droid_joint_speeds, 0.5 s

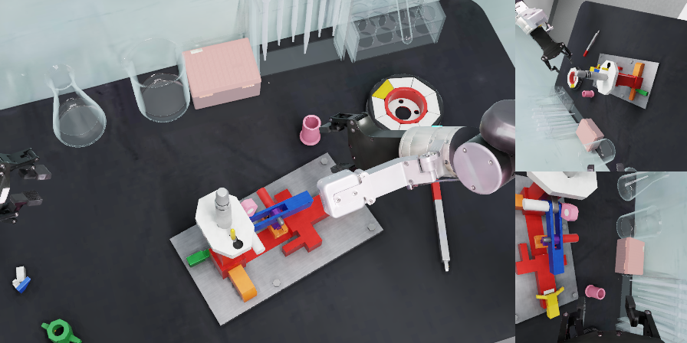R joints 91 58 -101 -104 20 17 29, 519 -121 203, 52 48 -71, 76 13 64, 50. L joints -97 66 92 -76 -19 -49 -58, 496 254 318, 25 -71 -66, -44 53 -73, 28. Camera 93 86 1089, 42 -10 -90, -23 -97 0

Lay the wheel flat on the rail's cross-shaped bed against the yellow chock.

[-0.48, 0.02, 0.31, 0.37, 0.87, 0.21, -0.41, 0.28, 0.00, 0.00, 0.00, 0.00, 0.00, 0.00, 0.00, 0.60]
